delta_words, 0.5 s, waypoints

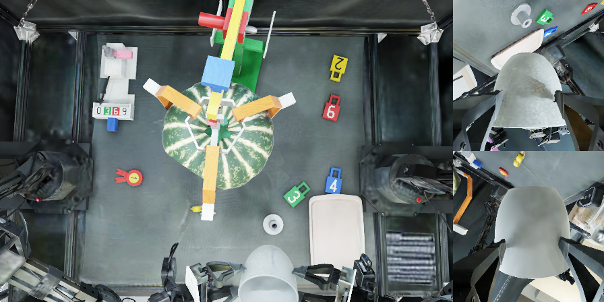R 151 660 -226, -85 45 25, 3 53 -85, 63. L 26 670 -223, 85 46 27, 2 -54 84, 63. Camera 853, 0 100 9, 100 0 0

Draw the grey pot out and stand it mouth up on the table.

R right 10 down 21 tipnear 18 cw 4 tipright 6 close 1 L right 32 down 1 near 11 tipnear 20 ccw 2 tipleft 4 close 2
